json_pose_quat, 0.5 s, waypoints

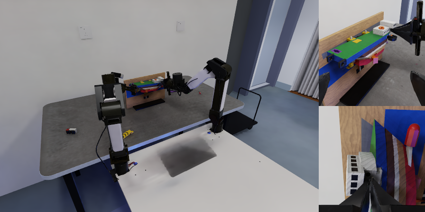R 444 -176 190, 99 10 -14, -14 -1 -99, 0. L 342 102 252, 56 -80 -23, -82 -57 0, 88. Camera -577 430 666, 75 -43 -49, -50 -87 0
{"right": {"position": [0.444, -0.176, 0.190], "rotation": [0.486, -0.559, 0.507, -0.441], "gripper": 0.000}, "left": {"position": [0.342, 0.102, 0.252], "rotation": [0.287, 0.694, -0.363, 0.552], "gripper": 0.088}}

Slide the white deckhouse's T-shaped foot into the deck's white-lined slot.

{"right": {"position": [0.445, -0.175, 0.191], "rotation": [0.488, -0.559, 0.505, -0.440]}, "left": {"position": [0.342, 0.103, 0.251]}}
